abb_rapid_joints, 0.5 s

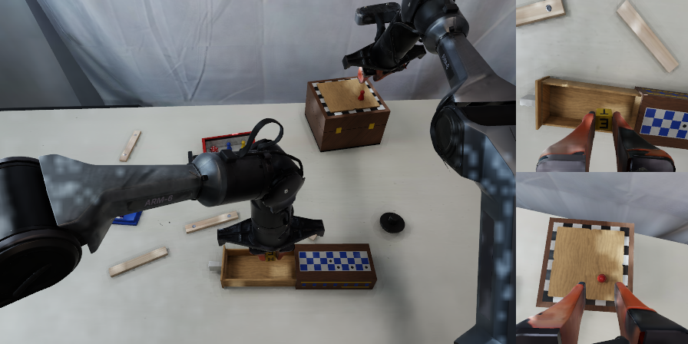R joints -1 134 -135 7 68 -13, 577 -286 183, 49 9 -87, 18 -98 0, 26. L joints -51 120 -88 2 62 -63, 224 -52 65, 8 0 -100, 6 -100 0, 17. Camera -75 -37 592, 68 0 -73, -3 -100 -3
T_ROB_R: MoveAbsJ [-0.9,134.4,-134.8,7.4,67.8,-13.0], vmax, fine, tool0;
T_ROB_R: g_MoveTo 26.5;
T_ROB_L: MoveAbsJ [-51.0,119.6,-88.4,1.9,61.8,-63.4], vmax, fine, tool0;
T_ROB_L: g_MoveTo 16.7;

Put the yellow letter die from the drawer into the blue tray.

T_ROB_R: g_MoveTo 26.4;
T_ROB_L: MoveAbsJ [-41.4,115.7,-82.4,2.3,63.0,-70.4], vmax, fine, tool0;
T_ROB_L: g_MoveTo 0.0;
